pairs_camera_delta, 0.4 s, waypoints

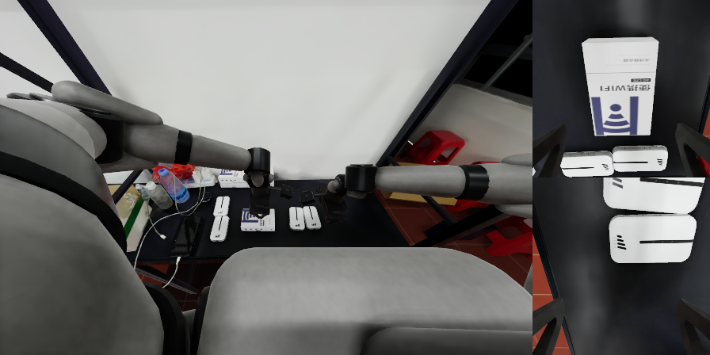R 224 129 562, 1 70 71, 0 -71 70, 89. L -21 109 570, 0 69 72, -2 72 -69, 89. Base. Camera 609, 0 -70 -72

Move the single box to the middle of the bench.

R: position x=+0 y=+0 z=+0 rotation rx=+0.2 ry=+0.2 rz=+0.0 grip=+1 | L: position x=-1 y=+0 z=-1 grip=+1 | base forward=+0 left=+0 turn_left=+0.0
